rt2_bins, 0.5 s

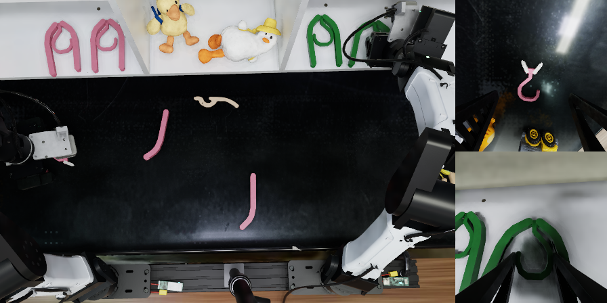R 509 -369 117, 68 2 -73, -1 -100 -5, 46. L 264 372 71, 7 -8 -99, -97 -23 -5, 92. Camera 67 -9 891, 24 -2 -97, -2 -100 1

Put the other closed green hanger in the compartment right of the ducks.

0 134 128 122 128 128 128 254 129 134 121 128 130 122 0
